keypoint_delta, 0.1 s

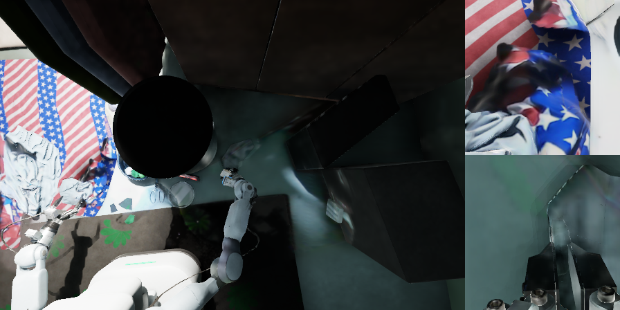R -30 1312 28, -29 88 38, 39 -26 88, 9. L -857 1134 -125, 12 58 81, 99 -1 -14, 101. Camera 1363, 0 100 9, 100 0 0

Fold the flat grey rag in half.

R502477488496483532493486515
